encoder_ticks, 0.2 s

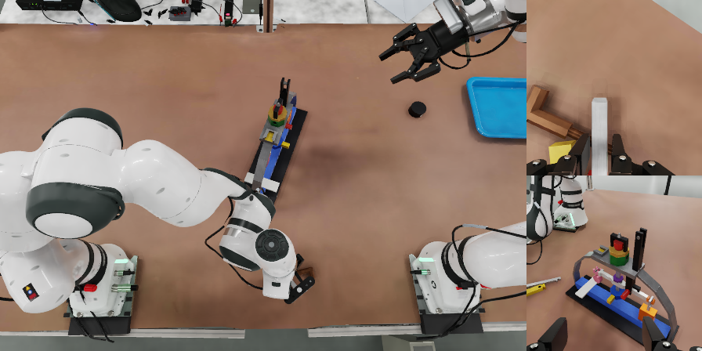R joints 16 -7 -13 -123 53 97 -117, 447 -284 401, -21 80 -57, 97 26 1, 69. L joints -55 33 -33 -130 31 164 33, -30 -38 26, -12 -15 -98, -60 80 -5, 24. Camera -88 36 1046, 36 0 -93, -1 -100 0
2230,1966,1904,652,2652,3149,716,69,1425,2420,1677,573,2403,3908,2420,24

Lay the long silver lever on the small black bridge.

2230,1966,1904,652,2652,3149,716,70,1425,2420,1677,573,2403,3908,2420,0
